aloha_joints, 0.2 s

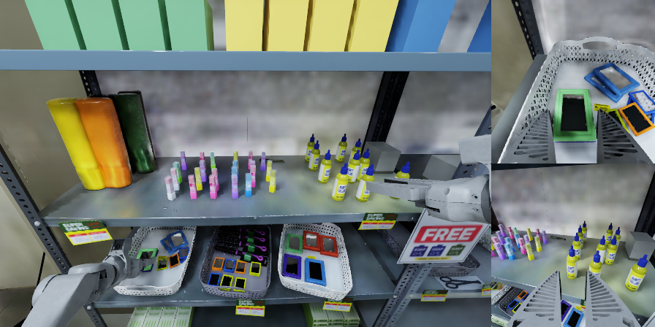R joints -87 -48 80 -152 117 -68 -23, 436 -289 504, 87 27 -42, 29 -96 0, 46. L joints 57 24 -12 -95 -22 48 -4, 596 440 31, 71 6 -70, 9 -100 1, 83. Base. Camera 53 23 749, 89 0 -45, 0 -100 0
[0.987, 0.422, -0.203, -1.663, -0.386, 0.829, -0.078, 0.69, -1.521, -0.832, 1.396, -2.656, 2.046, -1.182, -0.405, 0.39, 0.000, 0.000, 0.000]

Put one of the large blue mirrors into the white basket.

[0.988, 0.423, -0.206, -1.680, -0.392, 0.843, -0.075, 0.70, -1.521, -0.832, 1.396, -2.656, 2.046, -1.182, -0.405, 0.40, 0.000, 0.000, 0.000]
